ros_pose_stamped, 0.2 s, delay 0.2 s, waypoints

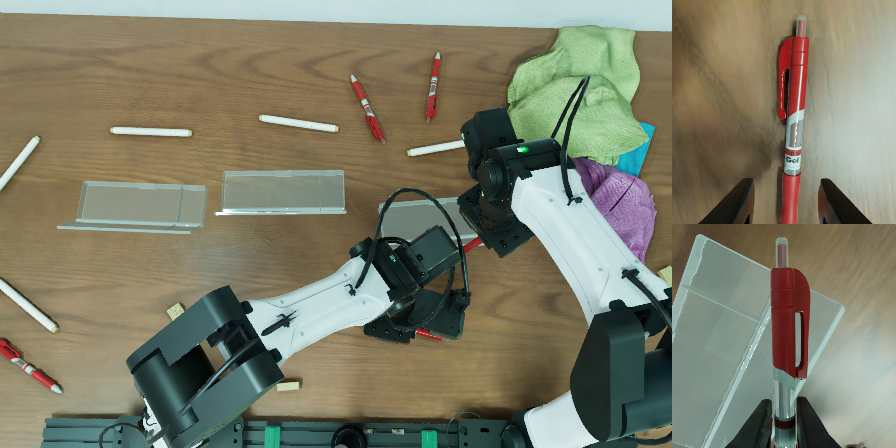R 304 -207 113, 3 -17 -98, -84 -54 7, 11. L 182 -74 56, -6 -25 -97, -98 21 1, 31. Camera 37 40 930, 32 -2 -95, 1 -100 2
right_pose: {position: {x: 0.3042, y: -0.2068, z: 0.1126}, orientation: {x: 0.877, y: -0.473, z: 0.057, w: 0.069}}
right_gripper: {position: 0.0107}
left_pose: {position: {x: 0.1824, y: -0.0743, z: 0.0562}, orientation: {x: 0.623, y: -0.772, z: 0.078, w: 0.101}}
left_gripper: {position: 0.0311}

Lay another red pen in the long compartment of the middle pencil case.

right_pose: {position: {x: 0.3042, y: -0.2069, z: 0.1130}, orientation: {x: 0.877, y: -0.473, z: 0.057, w: 0.069}}
right_gripper: {position: 0.0000}
left_pose: {position: {x: 0.1733, y: -0.0834, z: 0.0290}, orientation: {x: 0.600, y: -0.791, z: 0.071, w: 0.101}}
left_gripper: {position: 0.0316}
